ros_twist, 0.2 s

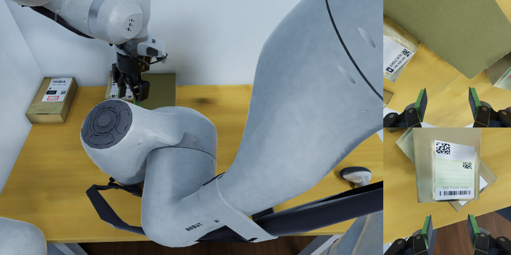R 201 59 139, 25 -9 -96, -27 -96 2, 58. L 501 158 138, -15 15 -98, -71 -70 0, 68. Camera -104 -6 716, 65 -3 -76, -3 -100 1

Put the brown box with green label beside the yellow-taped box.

right_twist: {linear: {x: -0.003, y: -0.006, z: -0.002}, angular: {x: 0.00, y: 0.00, z: 0.00}}
right_gripper: {position: 0.058}
left_twist: {linear: {x: -0.074, y: -0.125, z: 0.020}, angular: {x: 0.01, y: 0.05, z: 0.44}}
left_gripper: {position: 0.067}
